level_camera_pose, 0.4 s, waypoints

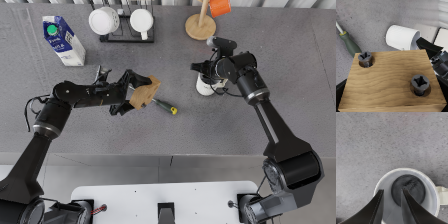R 146 665 377, -16 89 43, 98 19 -4, 20. L -78 614 273, 76 57 30, 42 -80 43, 88. Camera 789, 1 94 33, 100 -1 0
R537666344484589543598519496020 L480654318576557530542420543088

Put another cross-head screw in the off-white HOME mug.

R513665336459562567589543514030 L481653318576557531542420543047
